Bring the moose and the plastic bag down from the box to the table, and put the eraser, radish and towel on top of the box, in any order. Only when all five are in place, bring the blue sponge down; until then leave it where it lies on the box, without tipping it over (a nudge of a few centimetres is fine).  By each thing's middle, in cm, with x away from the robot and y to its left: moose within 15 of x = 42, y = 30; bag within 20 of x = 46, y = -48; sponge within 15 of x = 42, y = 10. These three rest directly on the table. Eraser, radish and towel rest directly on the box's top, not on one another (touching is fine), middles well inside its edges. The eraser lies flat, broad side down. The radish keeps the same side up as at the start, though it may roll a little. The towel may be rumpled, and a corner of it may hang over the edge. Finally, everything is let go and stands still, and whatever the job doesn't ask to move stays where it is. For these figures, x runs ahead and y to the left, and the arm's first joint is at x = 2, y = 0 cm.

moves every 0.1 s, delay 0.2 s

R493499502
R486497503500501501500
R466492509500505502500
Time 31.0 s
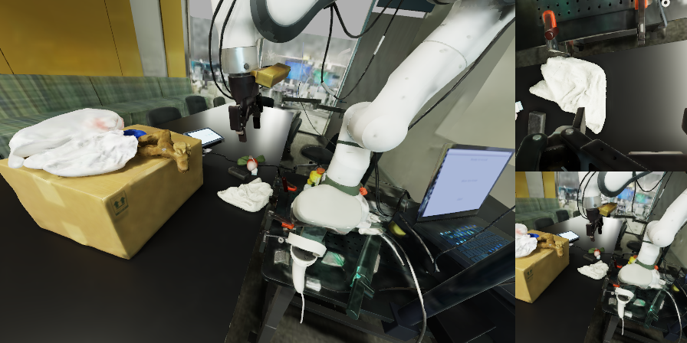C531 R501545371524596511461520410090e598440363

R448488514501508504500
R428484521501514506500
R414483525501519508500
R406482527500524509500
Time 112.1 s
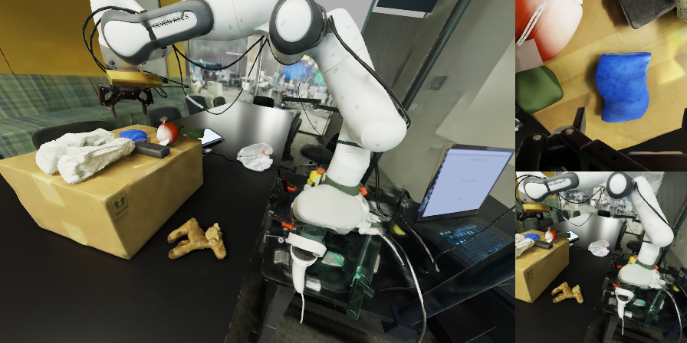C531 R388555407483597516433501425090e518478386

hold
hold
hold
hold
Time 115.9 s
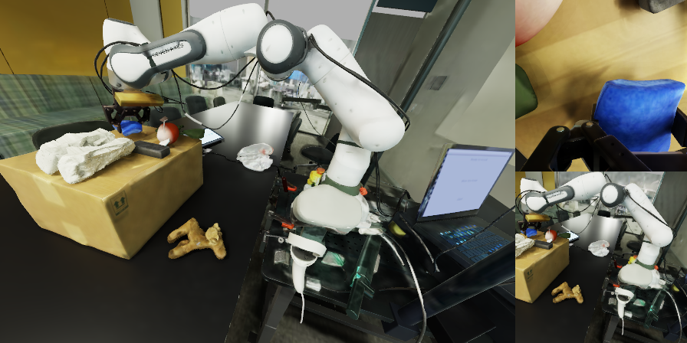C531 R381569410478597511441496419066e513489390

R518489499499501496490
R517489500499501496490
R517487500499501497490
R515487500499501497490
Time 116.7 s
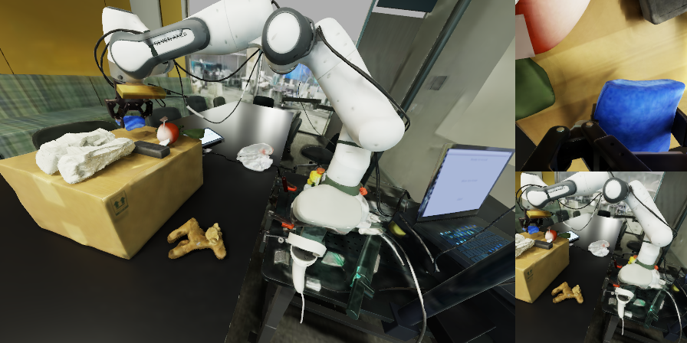C531 R386565410482598511441498419066e515484389

R498503499
R497503499
R496501500
R495500500
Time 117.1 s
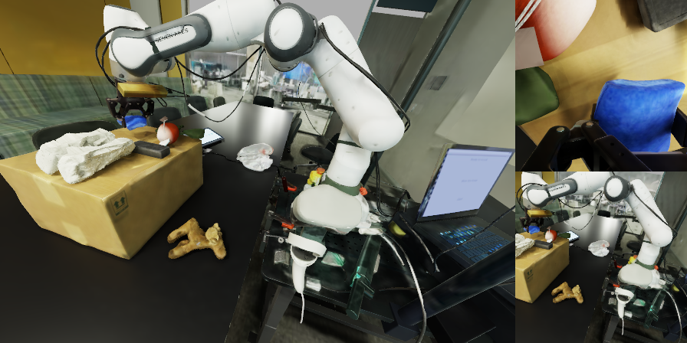C531 R387565409483598510440498420066e516482389

R495500501
R495500501
R495500501
R495500501
R495494498
R495488496
R501471488500499500490
R508456481500498500490
R529444473500497498490
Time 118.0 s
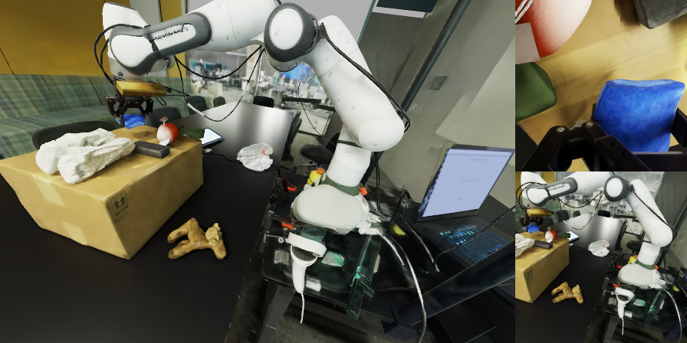C531 R385562409481598510441496420065e517481389

R549436468500496497490
R574444467501495496490
R594455468501494495490
R609476472502493494490
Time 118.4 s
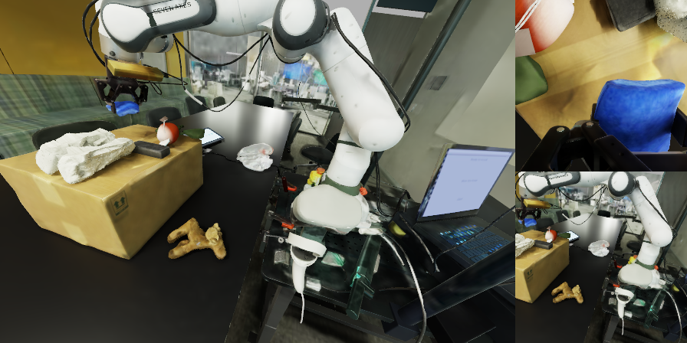C531 R388548402479597508443494418065e521473387

R616491476502492495490
R618511479502491496490
R620527481502490496490
R616543484502490497490
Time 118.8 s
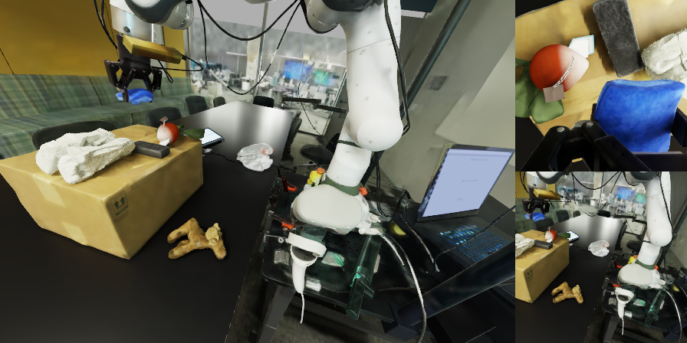C531 R410537392482598506447495415065e539455382

R609549486502490498490
R598555489502490500490
R589558490502490500490
R578564492502490501490
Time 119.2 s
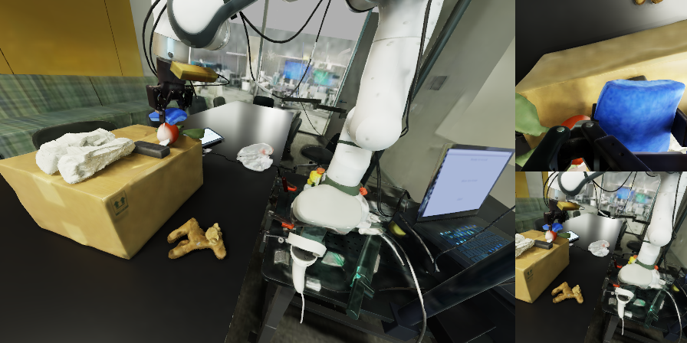C531 R441551385487599504456498410065e559444376

R569569494501489501490
R557574495501489501490
R548578496501490501490
R536582497500490501490
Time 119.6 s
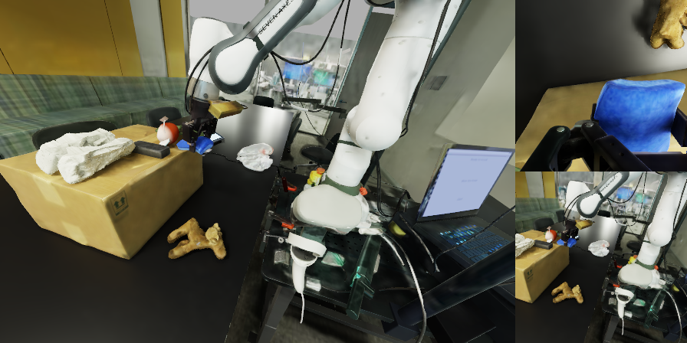C531 R459569382488599503462498407065e564442374

R527587498501489500490
R517591500501490500490
R510594501500491500490
R502596499500492500490
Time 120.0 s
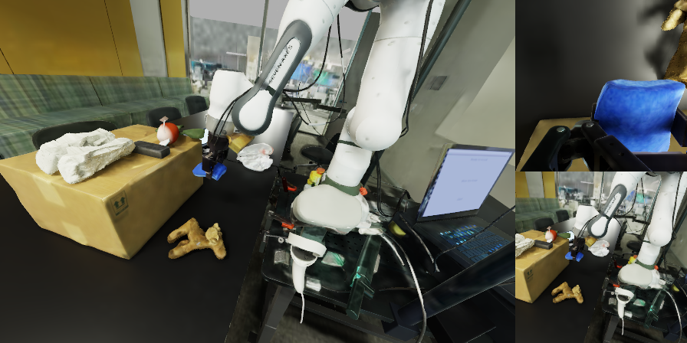C531 R472596381488599502471499404065e552447378

R496597498500493500490
R489587499500494500490
R486578500501495501490
R485562501501496501490
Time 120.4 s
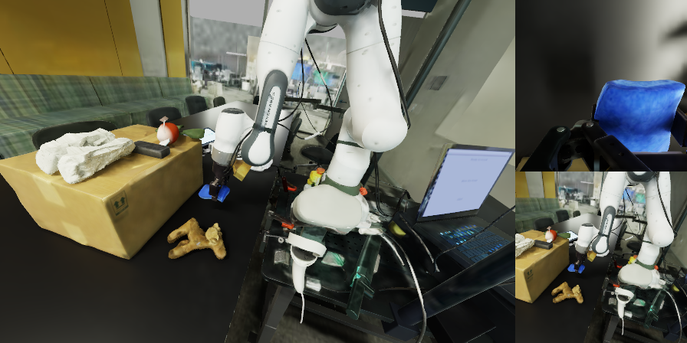C531 R475619381489599500475498403065e534459382

R486548502501496501490
R489533501501497502490
R491523501502497502490
R493512501502497502490
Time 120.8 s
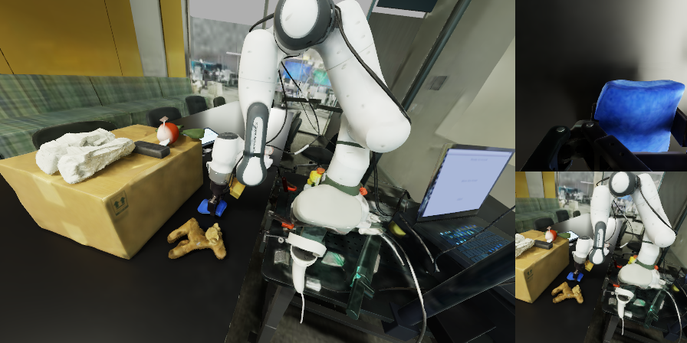C531 R473639381490600499477497403065e519475382

R495506500502497501490
R496501500501498501526
R497499501501498501526
R498499501501498501526
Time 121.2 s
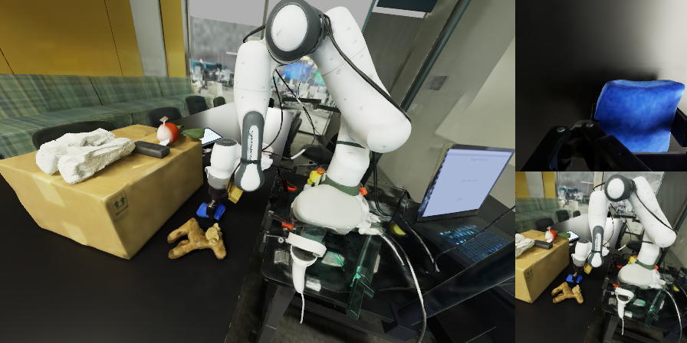C531 R472643381490599500477497403065e516479381

R498499501501498501518
R499499500501498501508
hold
hold
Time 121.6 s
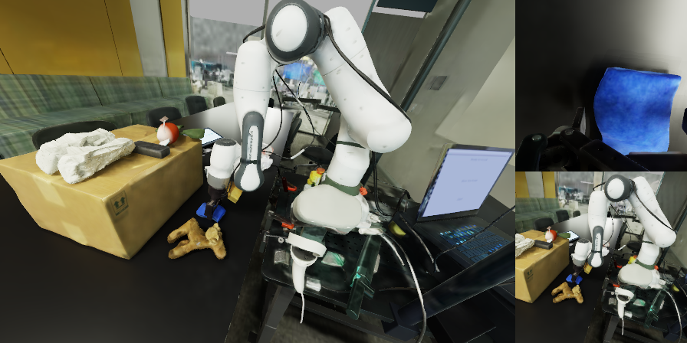C531 R472642381489599500478498402090e516479381

hold
hold
hold
hold
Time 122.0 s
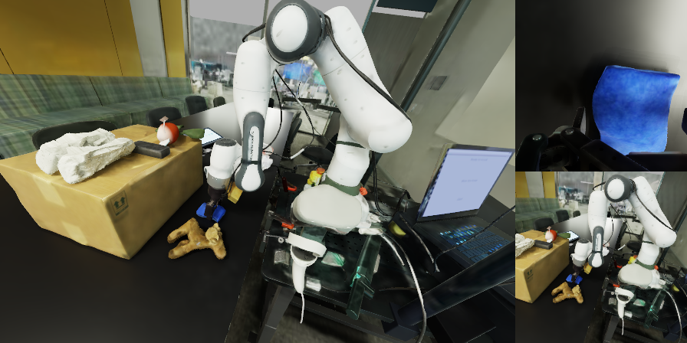C531 R471642381489599501479498402090e516479380

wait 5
R502491500
R502483500
R504459500
R506436500
R509416500
R512405501
R514417502
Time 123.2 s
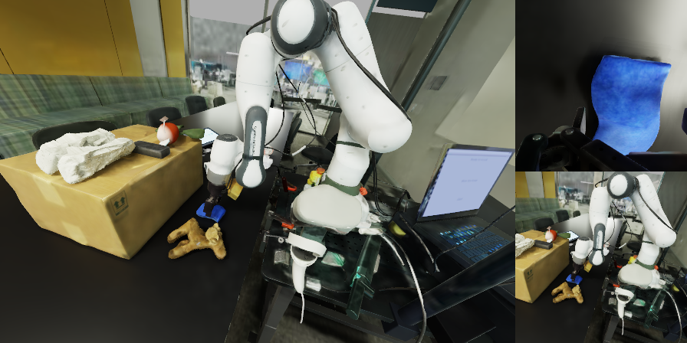C531 R470635381486599500479497402090e520474381

R516433504501499497500
R517459504502498497500
R515478503501498497500
R512490502501498497500
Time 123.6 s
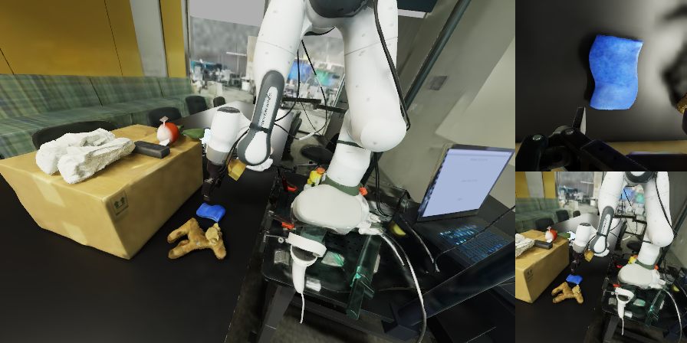C531 R470612381486599500478497403090e536457383

R509495501501498497500
R507495502501498497500
R505495503501498497500
R504494503
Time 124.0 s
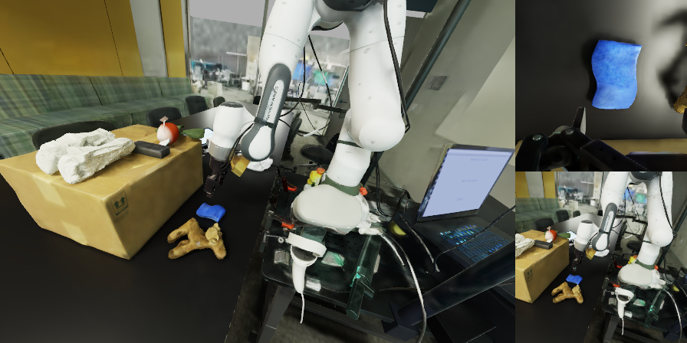C531 R472611380486599500478497403090e539455383

R502494502
R501496501
R501498500
hold
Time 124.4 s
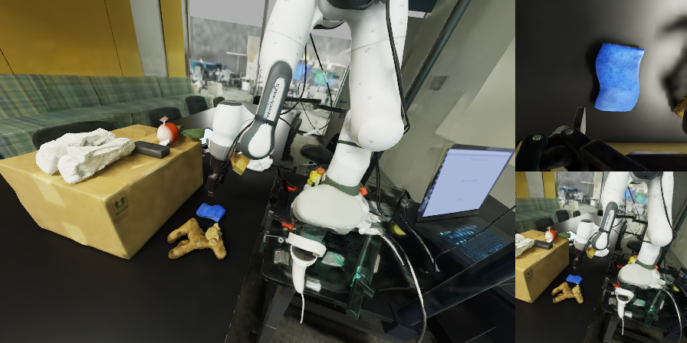C531 R473610381488599501480499402090e540454383

hold
hold
hold
hold
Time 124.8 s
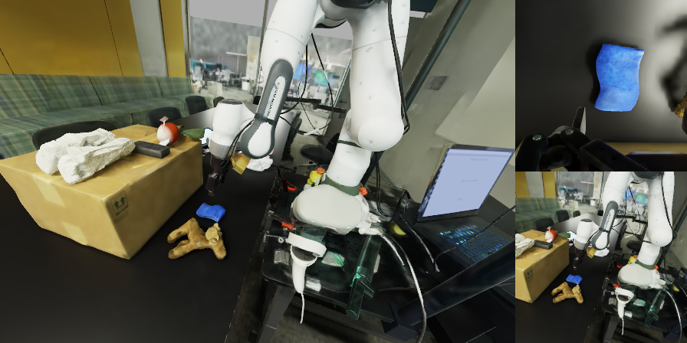C531 R473610381489599501479499402090e541453383

hold
hold
hold
hold
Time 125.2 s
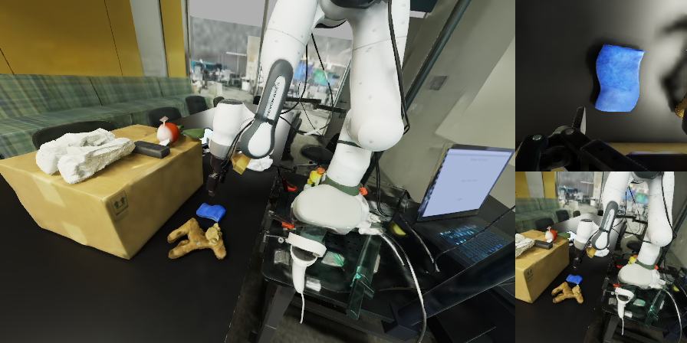C531 R473610381489599501479499402090e541453383

hold
hold
hold
hold
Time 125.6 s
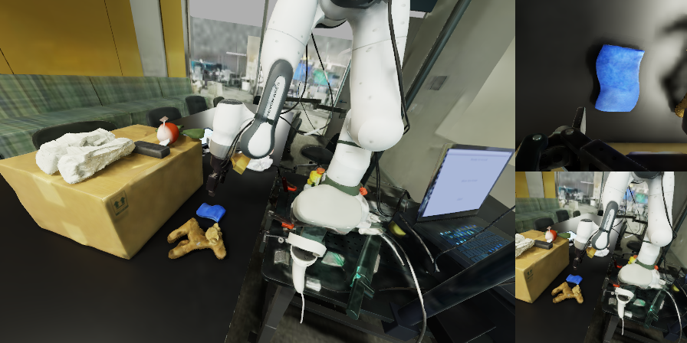C531 R473610381489599501479499402090e541453383

hold
hold
hold
hold
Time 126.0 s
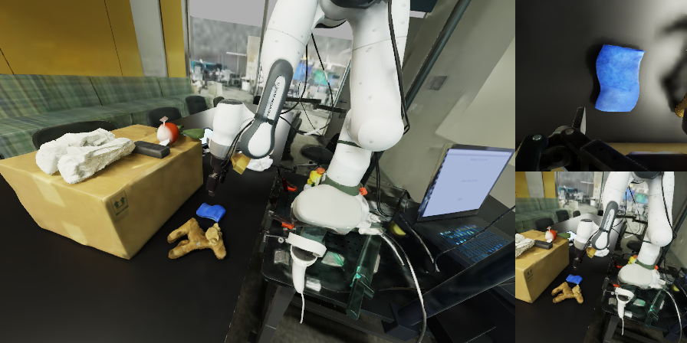C531 R473610381489599501479499402090e541453383

done
